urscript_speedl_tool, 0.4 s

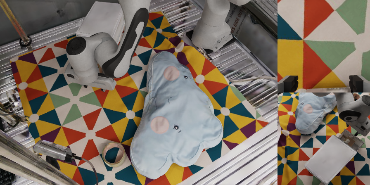R -192 801 491, 3 100 5, -97 1 24, 71. Camera 869, 1 87 50, 100 -1 0

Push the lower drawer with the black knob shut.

speedl(in_tool([-0.145, 0.000, 0.024, 0.00, -0.56, -0.01]), a=5)
rq_move(21)
